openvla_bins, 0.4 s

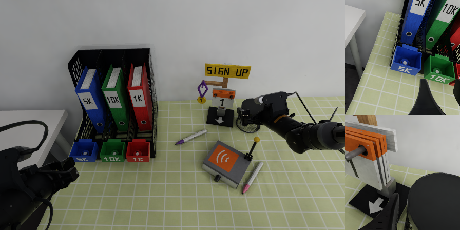R 284 -25 679, -19 -37 91, 97 -21 12, 99. L -248 112 435, 2 -24 97, 96 -28 -9, 32. Camera 591, -5 -67 -74

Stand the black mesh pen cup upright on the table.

128 128 128 128 128 128 251 128 128 128 128 128 128 80
